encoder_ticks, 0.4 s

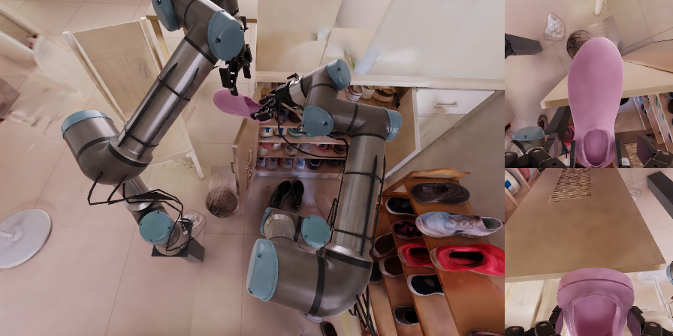R joints 75 -120 102 -81 -45 -78, 362 -66 280, 27 65 -71, -92 39 0, 71. L joints 41 -84 49 -60 -101 65, 385 -12 360, -9 -19 -98, 91 -42 0, 88. Camera -199 -47 860, 48 -1 -87, 2 -100 2
2906,686,3211,1126,1531,1163,71,2513,1098,2605,1364,899,2792,88

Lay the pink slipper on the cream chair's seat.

2906,686,3211,1127,1531,1163,31,2496,1042,2788,1230,901,2775,88
